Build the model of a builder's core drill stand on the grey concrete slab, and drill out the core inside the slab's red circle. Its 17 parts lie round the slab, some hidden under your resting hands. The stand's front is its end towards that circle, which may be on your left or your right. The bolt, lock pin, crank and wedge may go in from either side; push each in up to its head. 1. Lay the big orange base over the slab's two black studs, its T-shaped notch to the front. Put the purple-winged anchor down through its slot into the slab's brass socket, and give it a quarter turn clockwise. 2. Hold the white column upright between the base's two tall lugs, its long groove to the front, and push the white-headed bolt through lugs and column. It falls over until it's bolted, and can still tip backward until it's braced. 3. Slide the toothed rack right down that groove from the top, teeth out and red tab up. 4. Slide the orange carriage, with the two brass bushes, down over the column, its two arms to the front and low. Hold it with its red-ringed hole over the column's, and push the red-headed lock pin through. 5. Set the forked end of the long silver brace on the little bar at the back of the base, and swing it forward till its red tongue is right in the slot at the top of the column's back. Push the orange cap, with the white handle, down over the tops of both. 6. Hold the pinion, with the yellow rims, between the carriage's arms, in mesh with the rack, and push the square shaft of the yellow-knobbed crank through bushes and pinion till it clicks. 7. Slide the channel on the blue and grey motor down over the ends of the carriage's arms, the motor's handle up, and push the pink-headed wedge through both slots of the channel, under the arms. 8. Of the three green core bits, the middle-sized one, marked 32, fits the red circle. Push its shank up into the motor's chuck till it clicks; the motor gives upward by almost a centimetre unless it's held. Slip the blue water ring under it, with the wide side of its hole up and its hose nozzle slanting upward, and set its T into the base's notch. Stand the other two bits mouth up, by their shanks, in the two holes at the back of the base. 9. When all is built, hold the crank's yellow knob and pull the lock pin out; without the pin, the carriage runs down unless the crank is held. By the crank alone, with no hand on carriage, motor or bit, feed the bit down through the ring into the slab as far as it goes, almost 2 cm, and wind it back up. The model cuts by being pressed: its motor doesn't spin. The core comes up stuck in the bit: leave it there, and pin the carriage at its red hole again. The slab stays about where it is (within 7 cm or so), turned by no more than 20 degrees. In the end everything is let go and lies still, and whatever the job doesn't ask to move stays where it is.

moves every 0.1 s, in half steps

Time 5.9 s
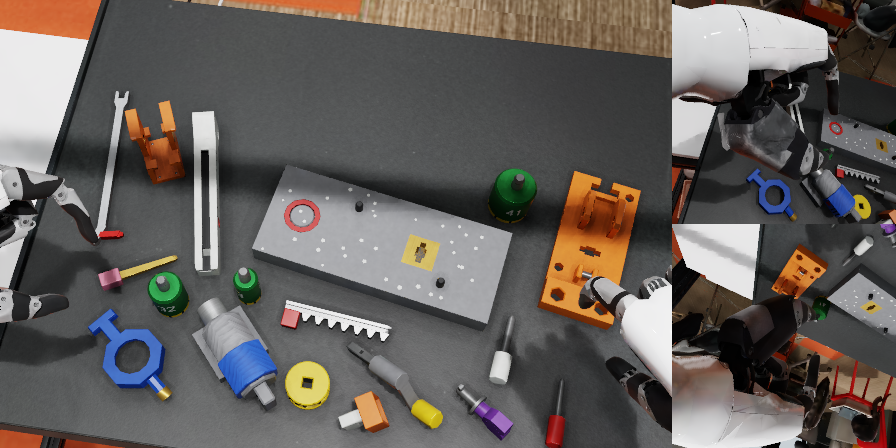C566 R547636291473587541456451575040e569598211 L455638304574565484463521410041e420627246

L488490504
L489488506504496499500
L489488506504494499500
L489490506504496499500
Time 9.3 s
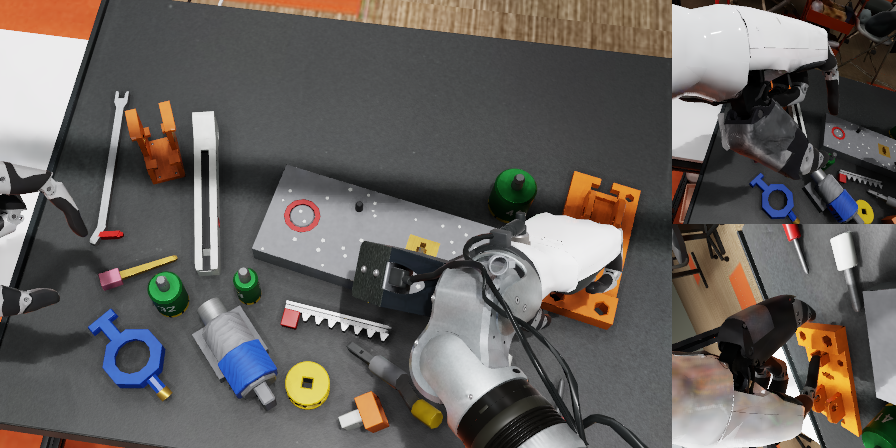C566 R552680313532593484546500589041e538627258 L453636305574565487464522409041e420626246

R501492520507494491500
R497496519505494493500
R499500516505492493500
R497500517505492493500
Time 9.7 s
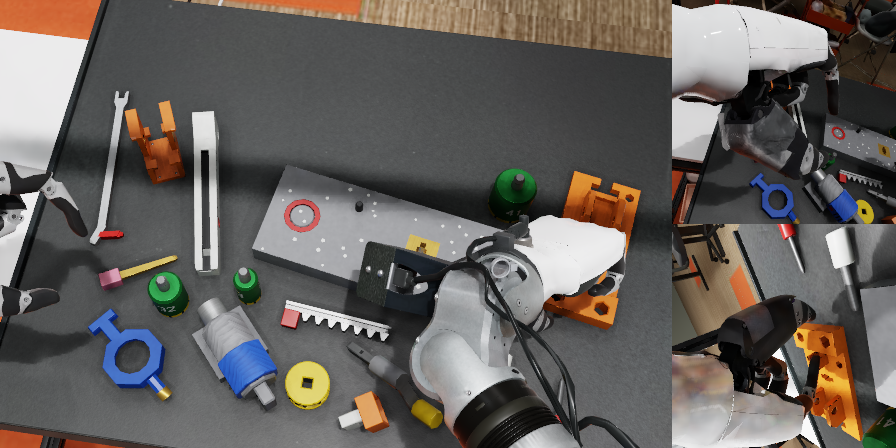C566 R553682313532594484547499588042e536627258 L453636305574565487464522409041e420626246

R495496519505492491500
R493490519505492491500
R493484519505492493500
R494478523507490493500
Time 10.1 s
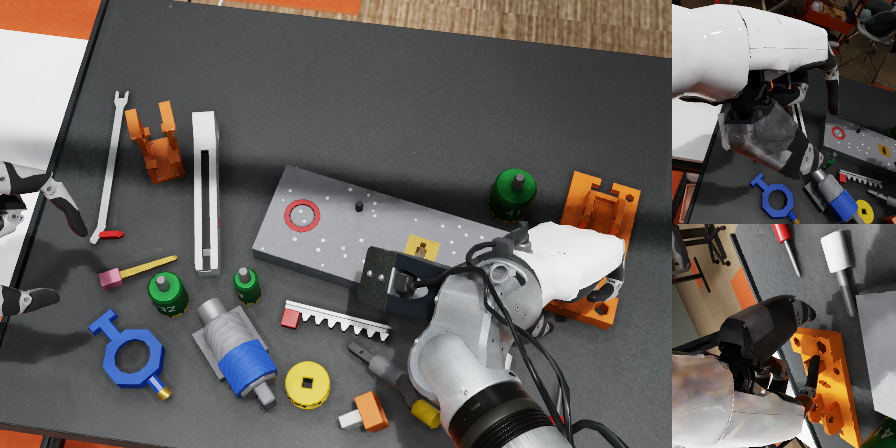C566 R553684312532593483547500588042e535628258 L453636305574565487464522409041e420626246

R492478524507490493500
R491480522507490493500
R495484519505492493500
R496488515505494495500
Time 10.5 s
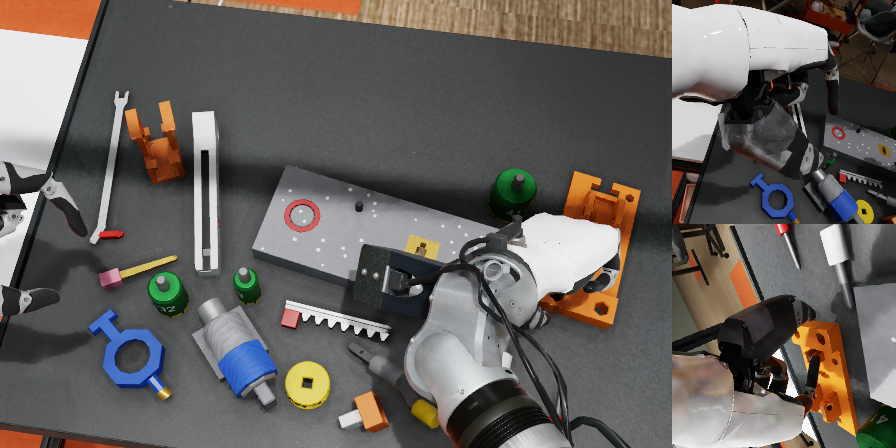C566 R552682315534593486545497589042e535628258 L453636305574565487464522409041e420626246

R499492508
R500496502
hold
hold
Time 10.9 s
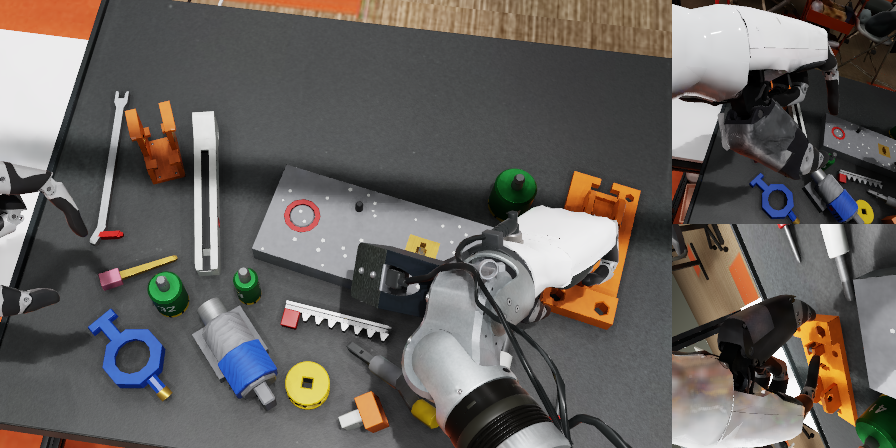C566 R552681316535593488543495590042e535628258 L453636305574565487464522409041e420626246

hold
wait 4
R506512499
R514522498500502498500
R514528498
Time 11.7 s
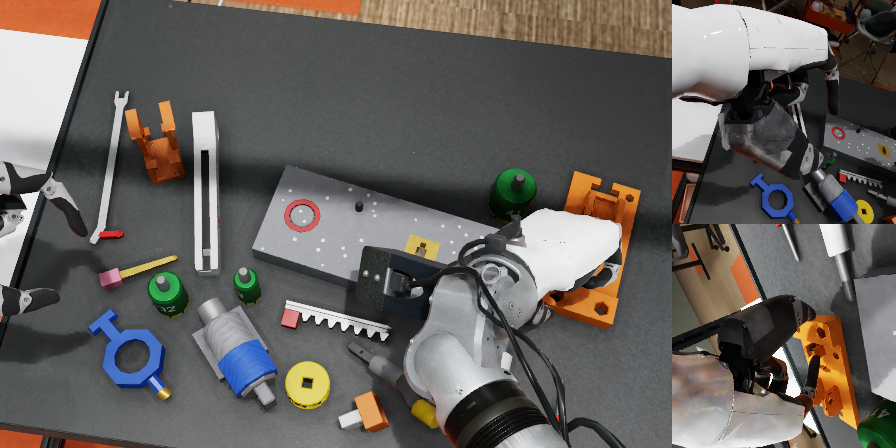C566 R554683315536592488544494590042e534628258 L453636305574565487464522409041e420626246

R509530494
R506524497
R502518498
R500512498
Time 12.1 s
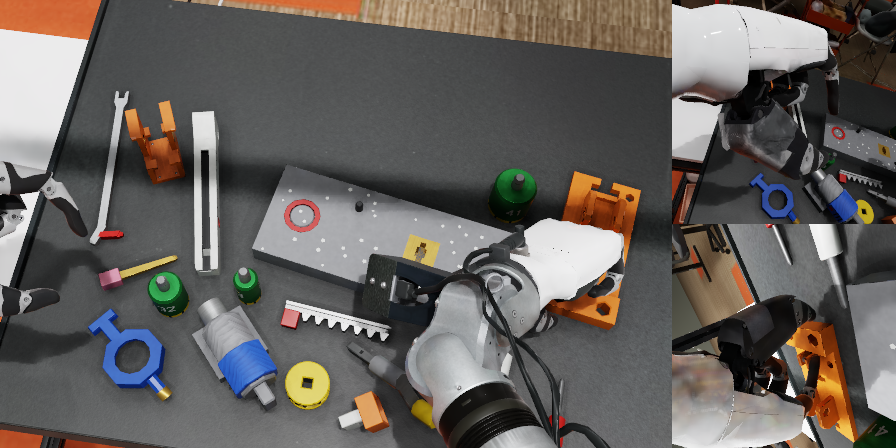C566 R555686315536592488544494589042e532628258 L453636305574565487464522409041e420626246

R498504500
R496504501500498500485
R496506501500498500485
R498504500500498500463
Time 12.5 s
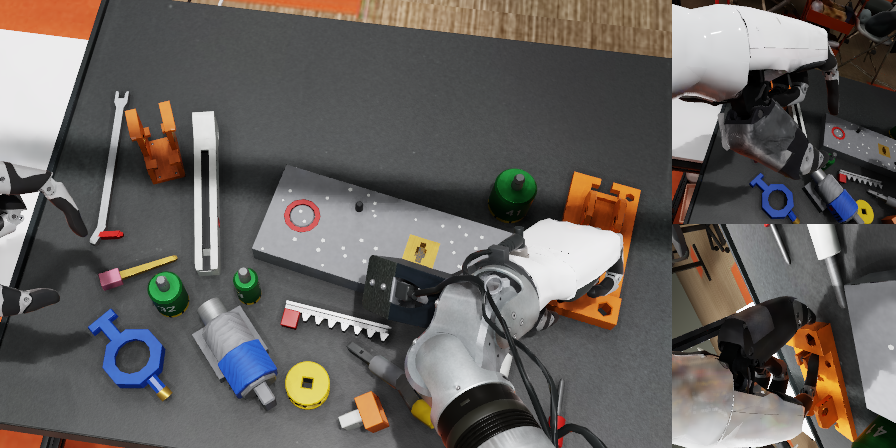C566 R555686315537592488544494590031e532628258 L453636305574565487464522409041e420626246

R498504498498500502469
R498504498498500502478
R498504498498500502478
R498504498498500502478
R496486499
R496468499
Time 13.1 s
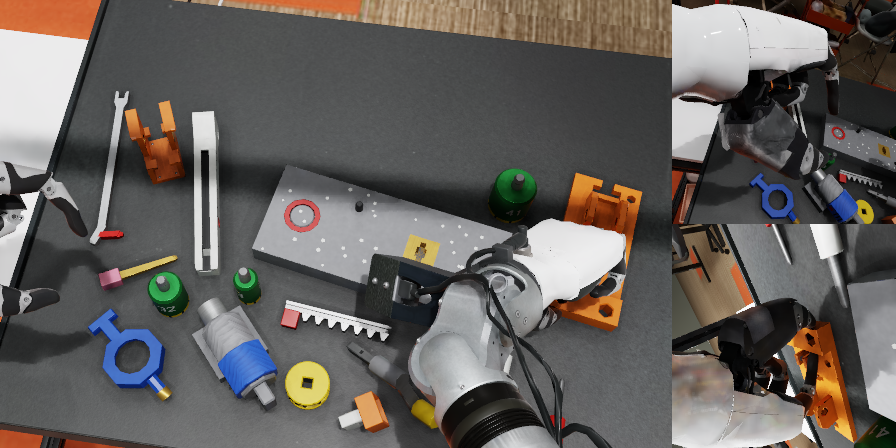C566 R555686315535593487545496589027e533628258 L453636305575565487464522409041e420626246

R494452501
R495444505
R499458506506498497490
R499474508506498497490
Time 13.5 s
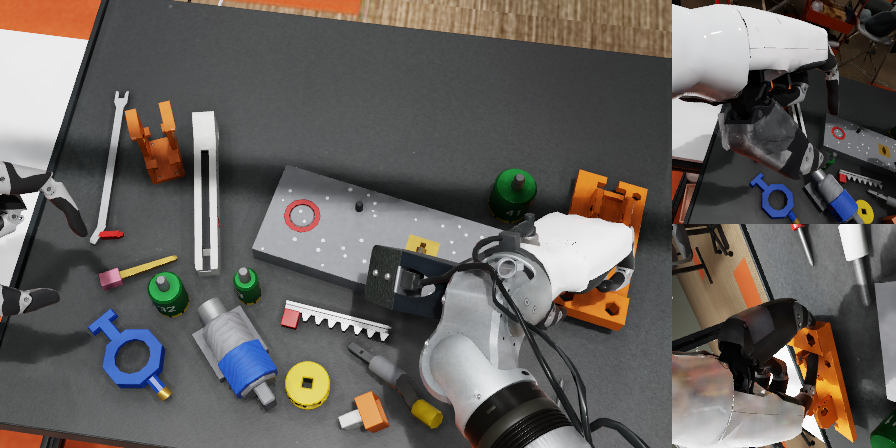C566 R555680313535593485544498590027e538627257 L453636305575565487464522409041e420626246

R498486512506500497490
R504488510506500497490
R506488509506500497490
R506486509506500497490
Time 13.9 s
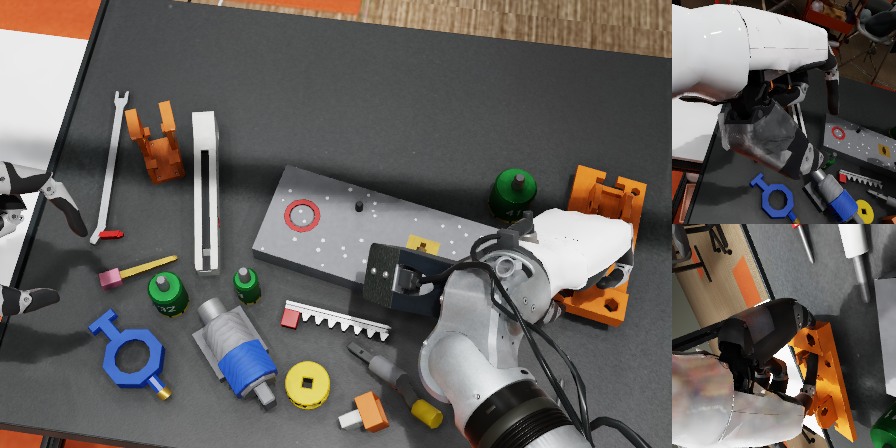C566 R555679314535593486544497590027e538627257 L453636305575565487464522409041e420626246

R503492506
R503494504
R501496504
R501498504
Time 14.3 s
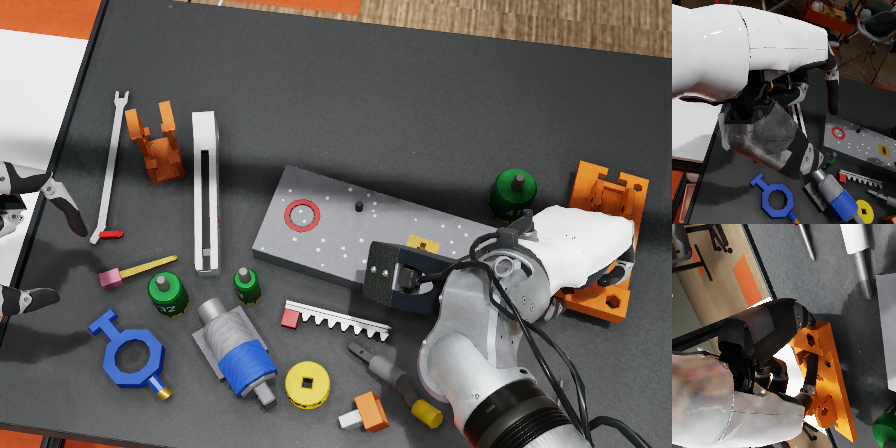C566 R555678314536592487544496590027e538627257 L453636305575565487464522409041e420626246

hold
hold
hold
hold
Re511478514
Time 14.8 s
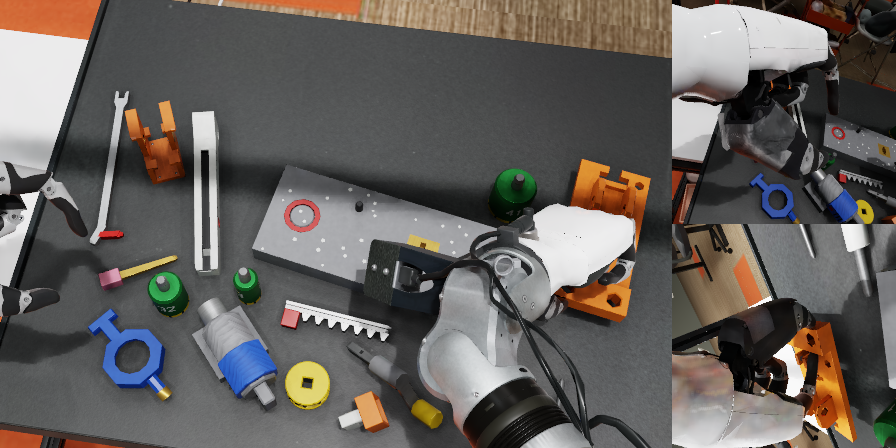C566 R555678315536592488544495590027e538626258 L453636305575565487464522409041e420626246

Re515454530
R500508490e513438540
R503518479494504501490e503452530
R512516476493506497490
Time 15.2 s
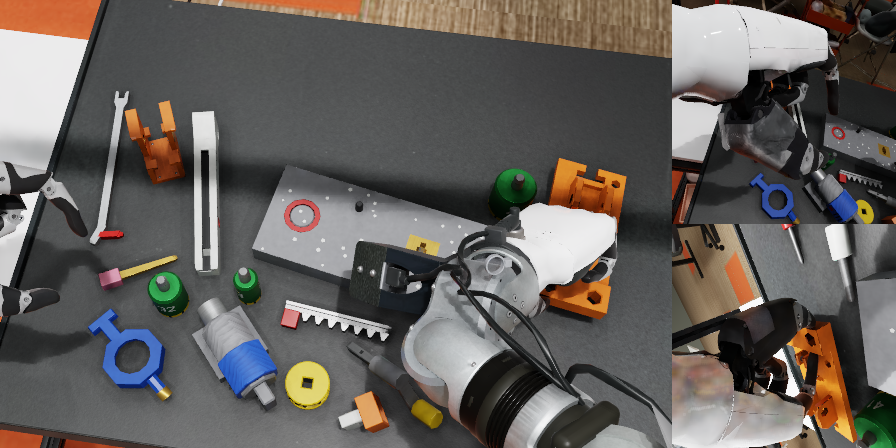C566 R551681314532594486542499591027e539619263 L453636305575565487464522409041e420626246

R527494491501506492490
R533472513508504489490
R525474514509502490490
R512482510505500493490
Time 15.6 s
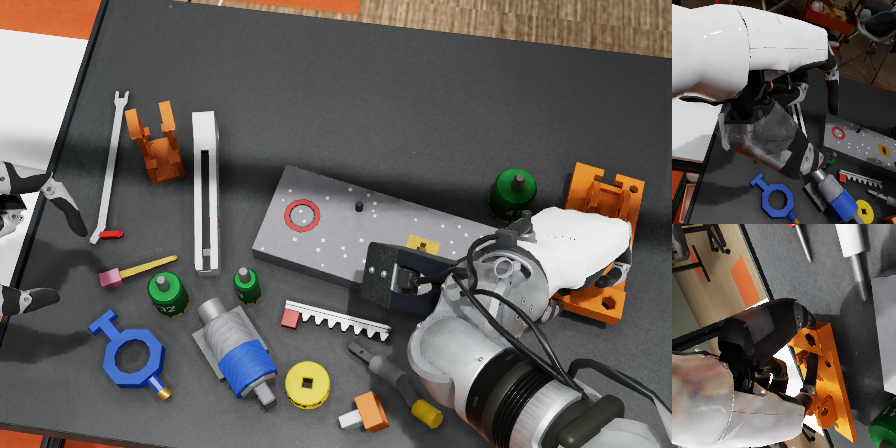C566 R554679314535593487544496590027e540618264 L453636305575565487464522409041e420626246

R505494503
hold
hold
R476468490495502507490
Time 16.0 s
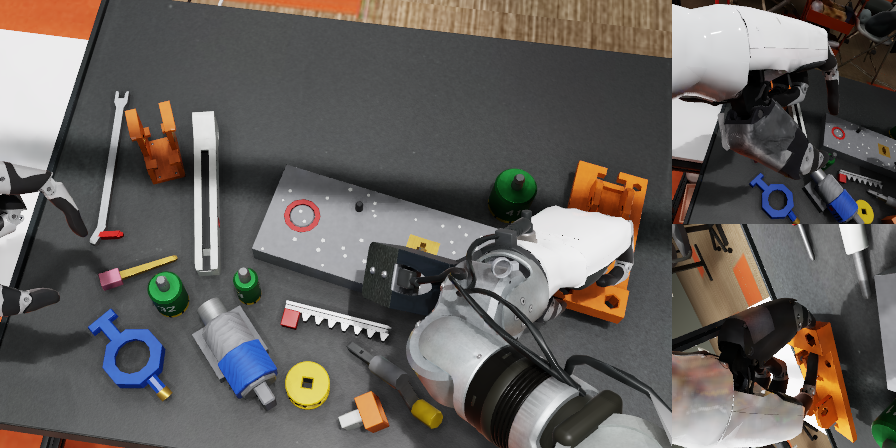C566 R554678314536592487544496590027e540616265 L453636305575565487464522409041e420626246

R454436481490502512490
R433422462481502519490
R422434446472500525490
R421448442466496528490
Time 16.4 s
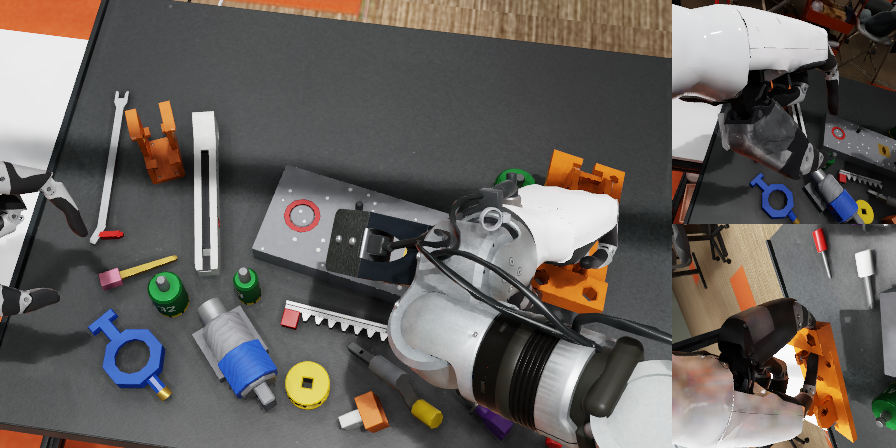C566 R544664311527594479544508590027e542603268 L453636305575565487464522409041e420626246

R424456448464494528490
R426462458464490528490
R427464465464488530490
R430466471467486532490
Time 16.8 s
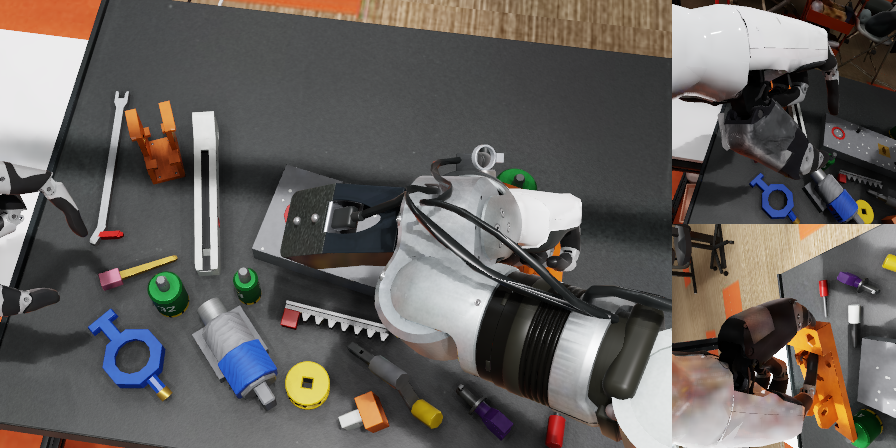C566 R533656304515591462536531588027e542594269 L453636305575565487464522409041e420626246

R431464477469486532490
R434462479471484531490
R432460479471484533490
R451472484480488524490
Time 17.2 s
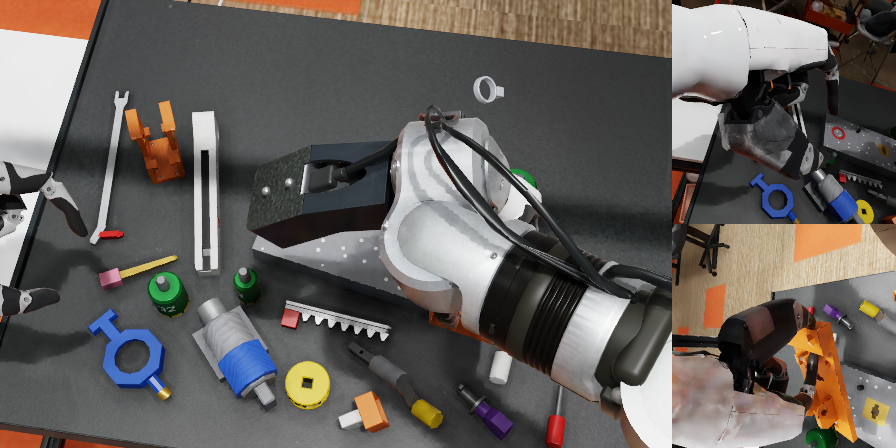C566 R524650301505585448523550584027e541590269 L453636305575565487464522409041e420626246

R472484490488496514490
R485494496495498507490
R488496498497500507490
R488496498
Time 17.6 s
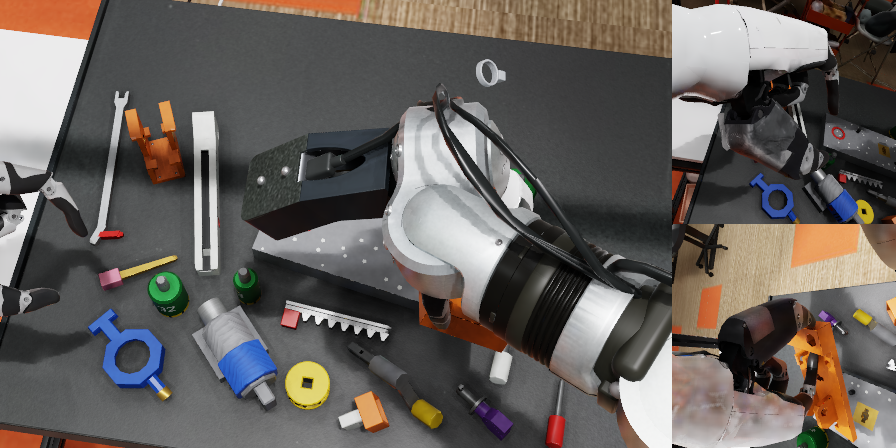C566 R522649301503584446521553583027e541590270 L453636305575565487464522409041e420626246

R488496498
R491498497
R496498499
hold
